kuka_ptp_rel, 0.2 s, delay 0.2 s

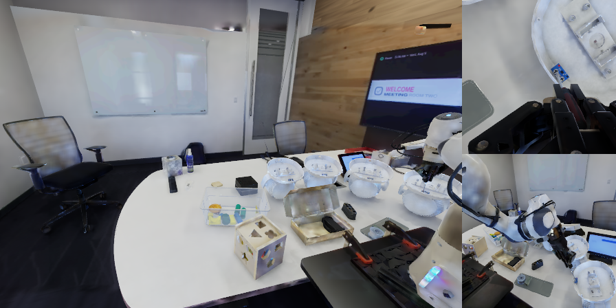R joints -117 45 61 -122 -89 143 -155, 339 -531 254, 12 -39 -91, -39 -86 32, 14. Camera -150 634 655, 89 -29 -35, -29 -96 3

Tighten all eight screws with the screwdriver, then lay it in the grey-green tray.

PTP_REL {A1 0.06, A2 0.00, A3 -0.17, A4 0.11, A5 -0.09, A6 0.12, A7 -0.02}
GRIP(0.0)
